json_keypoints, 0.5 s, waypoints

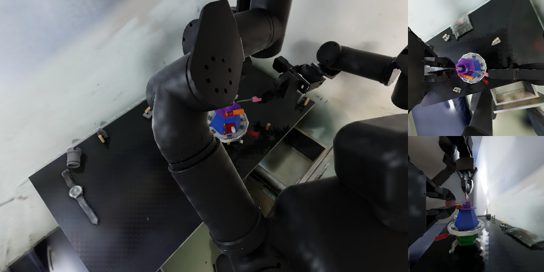R 458 22 203, -26 97 0, 0 0 -100, 16. L 446 146 258, -3 11 -99, -98 -20 1, 3. Camera -29 326 767, 54 -12 -83, -21 -98 1
{"right": {"points": [488.8, -94.2, 203.5, 458.0, 21.9, 220.9, 458.1, 21.8, 185.3]}, "left": {"points": [449.8, 132.5, 376.9, 435.3, 143.9, 257.8, 457.5, 148.3, 257.7]}}

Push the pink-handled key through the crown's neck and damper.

{"right": {"points": [488.8, -94.3, 203.5, 458.0, 21.7, 213.2, 458.1, 21.6, 193.2]}, "left": {"points": [448.8, 134.2, 363.3, 436.4, 144.6, 243.9, 456.0, 148.5, 243.9]}}
